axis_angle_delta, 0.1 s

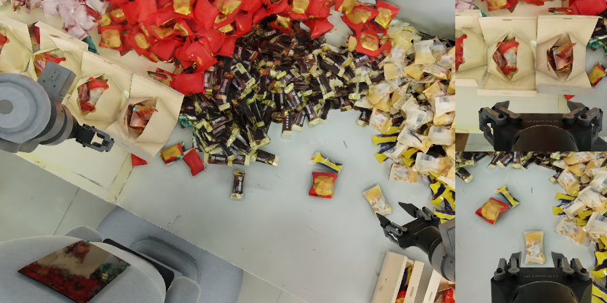R 379 -429 45, 30 36 -88, 77 -63 0, 53. L 234 214 111, 9 0 -100, 3 -100 0, 102. Camera 211 -116 960, 14 7 -99, 44 -90 0

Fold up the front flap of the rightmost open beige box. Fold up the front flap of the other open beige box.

right position: 0.3 1.0 -1.7; rotation: 0.69 0.27 -0.67 0.5; gripper: 5.2
left position: -1.0 0.2 -2.3; rotation: -0.01 0.75 0.66 4.7
